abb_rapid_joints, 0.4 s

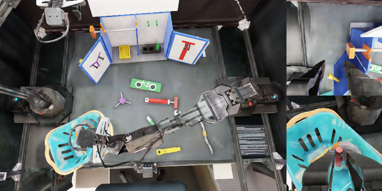R joints 21 47 -46 -45 40 52, -166 243 194, 15 86 -49, 99 -17 1, 9. L joints 55 -4 -8 0 101 140, 275 264 293, 0 -1 -100, 4 -100 1, 32. Camera -182 14 814, 25 -1 -97, -5 -100 -1
T_ROB_R: MoveAbsJ [21.0,46.8,-45.6,-45.0,40.0,52.1], vmax, fine, tool0;
T_ROB_R: g_MoveTo 9.5;
T_ROB_L: MoveAbsJ [54.9,-4.0,-7.7,-0.1,100.9,139.9], vmax, fine, tool0;
T_ROB_L: g_MoveTo 32.1;

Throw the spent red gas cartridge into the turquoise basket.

T_ROB_R: MoveAbsJ [21.4,47.8,-42.2,-49.0,35.0,56.7], vmax, fine, tool0;
T_ROB_R: g_MoveTo 0.0;
T_ROB_L: g_MoveTo 32.5;
